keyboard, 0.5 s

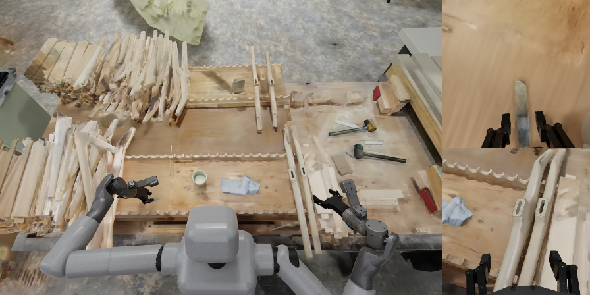R 417 940 339, -28 60 75, 94 1 34, 72. L -390 1161 412, 34 93 15, 41 -1 -91, 32. Camera 1207, -1 85 52, 100 2 0

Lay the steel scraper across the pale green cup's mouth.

L> f13
